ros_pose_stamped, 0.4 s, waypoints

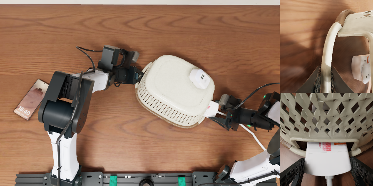R 257 -257 35, 35 70 -62, 90 -44 2, 64. L 403 17 24, 21 -77 -60, -34 -64 69, 12. Camera 36 37 893, 32 -1 -95, 0 -100 1
right_pose: {position: {x: 0.2574, y: -0.2568, z: 0.0353}, orientation: {x: -0.760, y: -0.480, z: -0.375, w: 0.226}}
right_gripper: {position: 0.0640}
left_pose: {position: {x: 0.4026, y: 0.0173, z: 0.0241}, orientation: {x: 0.888, y: -0.115, z: 0.170, w: 0.411}}
left_gripper: {position: 0.0116}

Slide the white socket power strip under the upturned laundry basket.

right_pose: {position: {x: 0.2579, y: -0.2565, z: 0.0357}, orientation: {x: -0.756, y: -0.479, z: -0.383, w: 0.229}}
right_gripper: {position: 0.0292}
left_pose: {position: {x: 0.4031, y: 0.0182, z: 0.0233}, orientation: {x: 0.890, y: -0.115, z: 0.171, w: 0.408}}
left_gripper: {position: 0.0000}
